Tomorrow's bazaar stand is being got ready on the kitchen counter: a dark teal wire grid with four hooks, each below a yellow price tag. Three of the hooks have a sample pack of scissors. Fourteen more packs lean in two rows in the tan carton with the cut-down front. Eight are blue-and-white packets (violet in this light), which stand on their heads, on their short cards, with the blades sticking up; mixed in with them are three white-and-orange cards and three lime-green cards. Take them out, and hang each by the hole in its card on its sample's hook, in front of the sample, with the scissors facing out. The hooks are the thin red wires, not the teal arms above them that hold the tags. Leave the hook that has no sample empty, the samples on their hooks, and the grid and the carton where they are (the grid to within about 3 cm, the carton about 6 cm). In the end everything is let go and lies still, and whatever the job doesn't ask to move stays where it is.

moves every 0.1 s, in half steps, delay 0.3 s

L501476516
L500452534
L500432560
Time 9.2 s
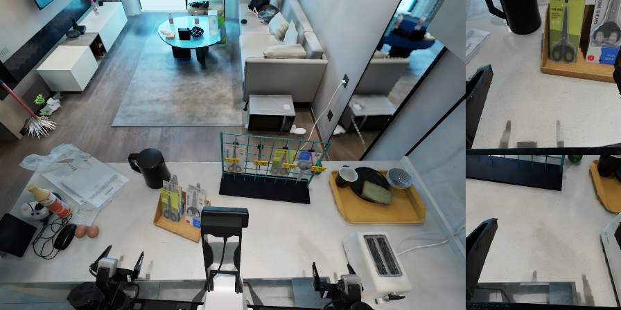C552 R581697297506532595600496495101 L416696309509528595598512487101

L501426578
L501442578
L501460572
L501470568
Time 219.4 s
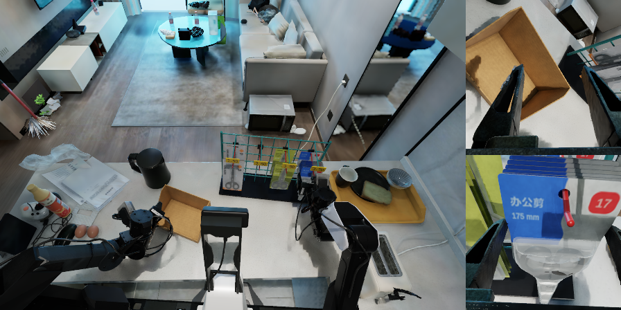C552 R582697382511520597599500489084 L434690344498550587570439536047

R502504500
hold
hold
hold
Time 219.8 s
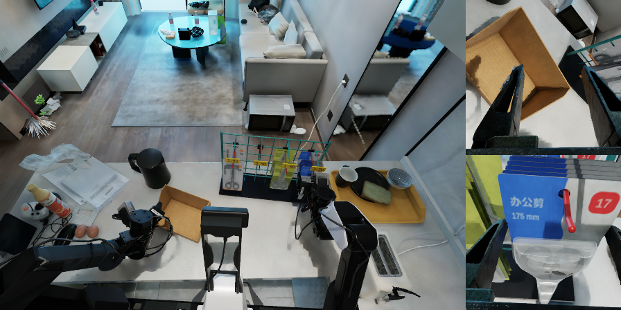C552 R582697383511520597599500489084 L434690344498550587570439536047

hold
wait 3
R498498498500500500518
R498496494500500500518
R495494484500500500515
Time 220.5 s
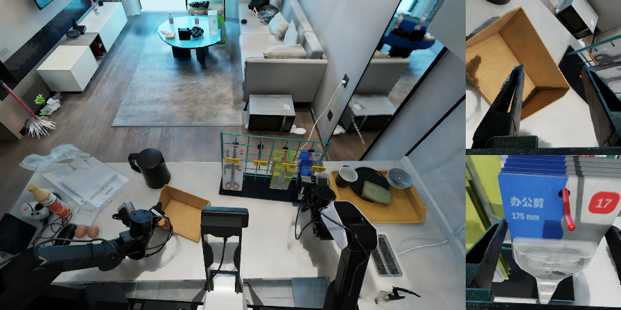C552 R583697383511520597599500489083 L434690344498550587570439536047

R494494474
R493492462
R491488455
R493488452
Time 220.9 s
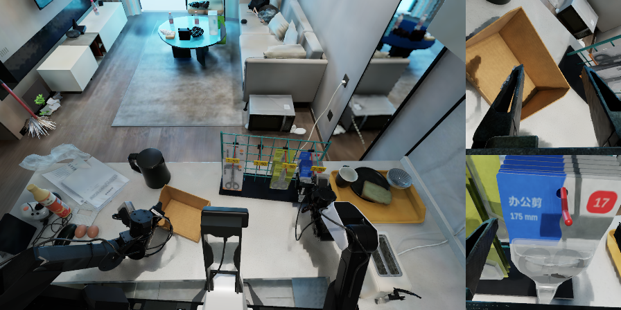C552 R583697380512520597599500488101 L434690344498550587570439536047

R493488456
R493490460
R494490466
R495492478
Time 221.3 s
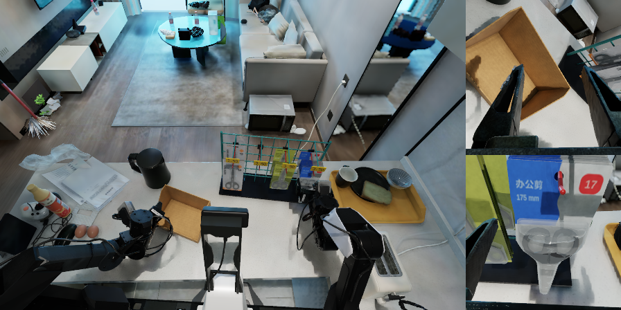C552 R582695372512520597599500488101 L434690344498550587570439536047

R495494482
R495496482
R497494482
R497494482
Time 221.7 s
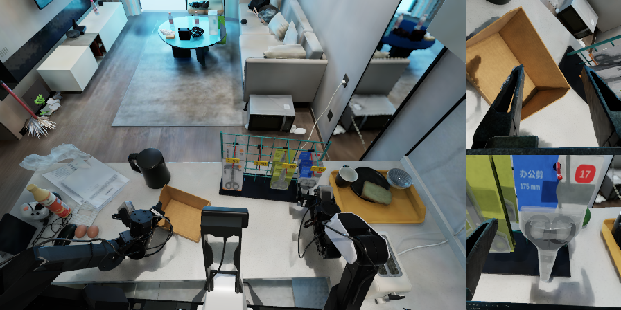C552 R581694367512520597599500488101 L434690344498550587570439536047

R497494482
R495496488
R497496490
R497494490
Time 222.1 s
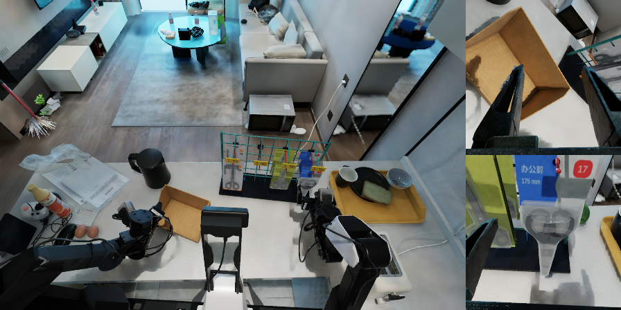C552 R581694364512520597599500488101 L434690344498550587570439536047

R497494492
R498496496
R498498498
R498498498
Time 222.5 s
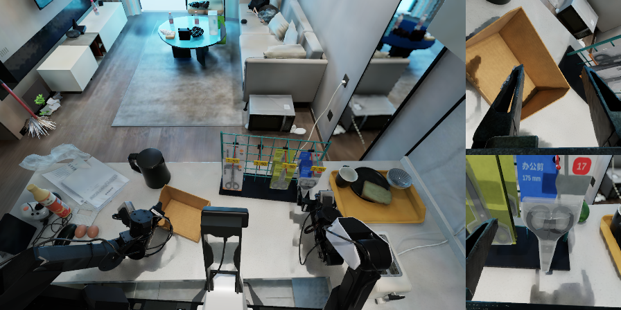C552 R581694363511520597599500488101 L434690344498550587570439536047

R498498498
hold
hold
hold
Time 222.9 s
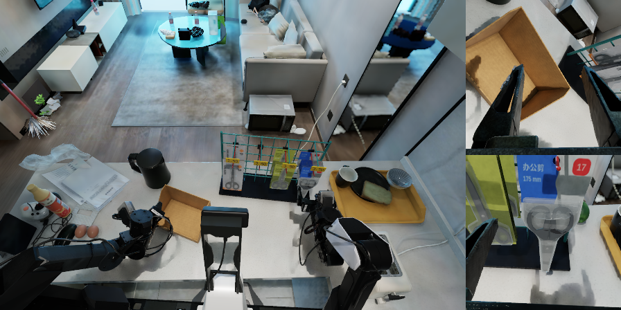C552 R580694363511520597599500488101 L434690344498550587570439536047

hold
hold
hold
hold
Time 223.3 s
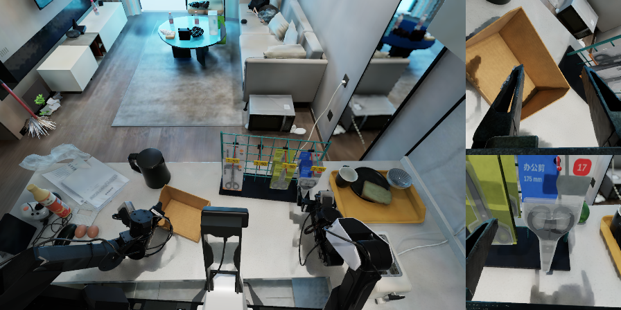C552 R580693363511520597599500488101 L434690344498550587570439536047

hold
hold
hold
hold
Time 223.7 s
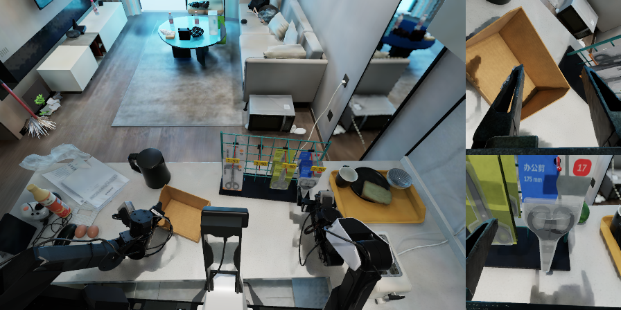C552 R580693363511520597599500488101 L434690344498550587570439536047

hold
hold
hold
hold
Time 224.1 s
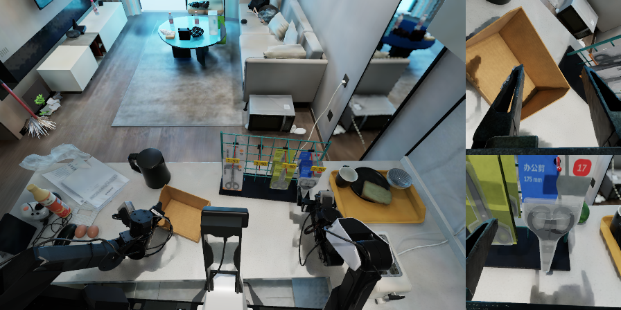C552 R580693363511520597599500488101 L434690344498550587570439536047

done
